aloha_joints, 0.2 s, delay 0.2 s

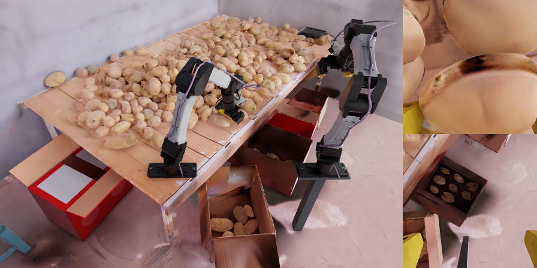R joints -14 77 97 -84 -5 -12, 269 -360 750, 44 -2 -90, -1 -100 2, 94. L joints -40 114 76 -36 -2 8, 328 45 479, 23 -15 -96, -73 -68 -7, 88. Camera -747 198 1325, 75 -1 -66, -1 -100 0
[-0.695, 1.995, 1.326, -0.631, -0.032, 0.137, 0.93, -0.237, 1.345, 1.688, -1.465, -0.085, -0.212, 1.00]

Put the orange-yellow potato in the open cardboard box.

[-0.765, 1.900, 1.470, -0.851, 0.049, 0.051, 0.49, -0.237, 1.345, 1.688, -1.465, -0.085, -0.212, 1.00]
